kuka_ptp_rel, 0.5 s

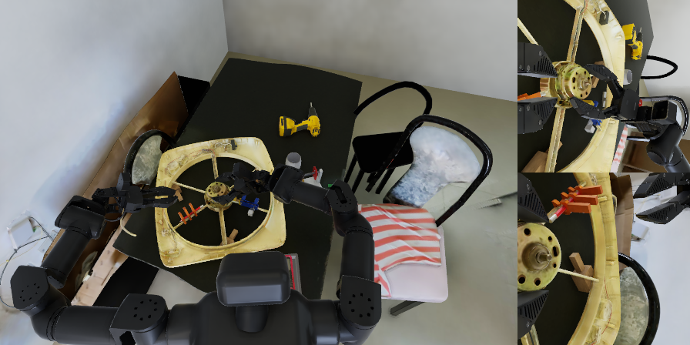R joints -81 -20 104 -68 -72 1 31, 557 156 112, 11 87 -48, 99 -12 2, 82. L joints -70 84 -76 -93 62 4 -58, 484 300 203, 33 -81 -49, -93 -38 -1, 26. Camera -105 -22 1185, 57 -1 -82, -4 -100 -2

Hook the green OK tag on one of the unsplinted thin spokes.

R: PTP_REL {A1 -0.41, A2 -1.02, A3 -0.01, A4 -1.26, A5 -0.04, A6 0.17, A7 -0.08}
R: GRIP(103.1)
L: PTP_REL {A1 5.97, A2 9.25, A3 -5.44, A4 -18.68, A5 10.19, A6 -9.10, A7 22.70}
L: GRIP(20.6)
